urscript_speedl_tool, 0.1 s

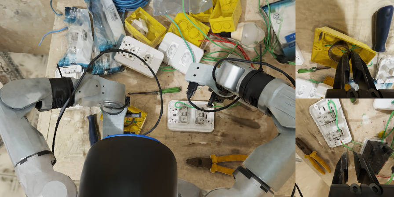R 174 791 250, 0 100 -1, 41 1 91, 12. L -76 838 213, 0 100 -2, -100 0 3, 4. Camera 883, 0 95 30, 100 0 0

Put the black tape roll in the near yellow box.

speedl(in_tool([0.000, 0.000, 0.000, 0.00, 0.00, 0.00]), a=5) # right
rq_move(222) # right
speedl(in_tool([-0.003, -0.008, 0.019, 0.00, 0.00, 0.00]), a=5) # left
rq_move(255) # left
